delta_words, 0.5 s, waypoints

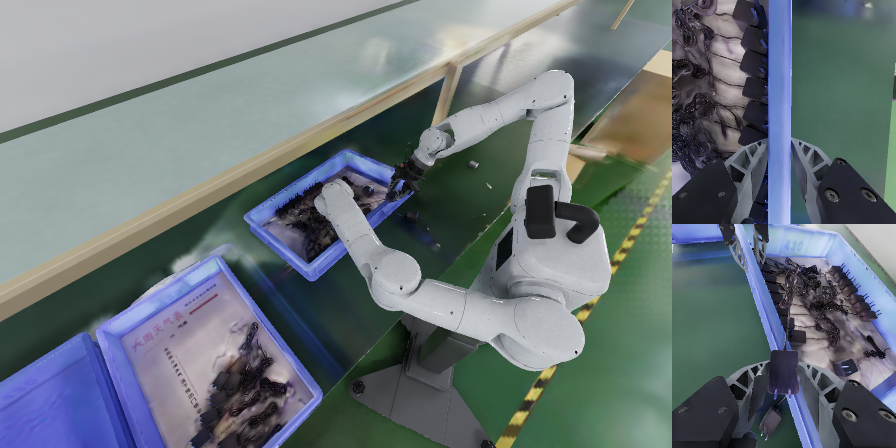R 220 808 765, -49 86 -16, -40 -6 91, 32. L 28 864 592, 16 98 9, 71 -5 -70, 23. Camera 999, 0 79 61, 100 1 0

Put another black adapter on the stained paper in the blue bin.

R left 47 down 14 away 50 tipnear 4 cw 38 tipright 6 close 32 L right 0 tipaway 0 close 23
